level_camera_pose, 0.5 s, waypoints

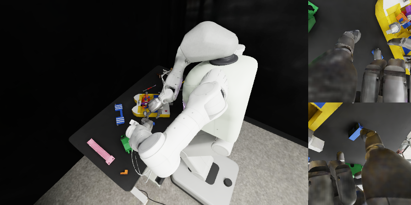R -11 866 641, -15 99 -4, 98 15 11, 56, tips -53 -64 200, -51 -132 201, -24 -79 96, -4 -83 91, 16 -88 80. L -89 825 541, -45 50 74, 89 14 44, 44, tips -48 68 199, -47 121 199, -25 76 100, -5 79 94, 14 83 85. Camera 935, 0 74 67, 100 0 0
R497716410485599496598515511056t500500500i500500500m500500500r500500500l500500500 L478706385455550574589514544044t500500500i500500500m500500500r500500500l500500500

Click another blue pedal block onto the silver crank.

R498719407486599498598514511059t500499500
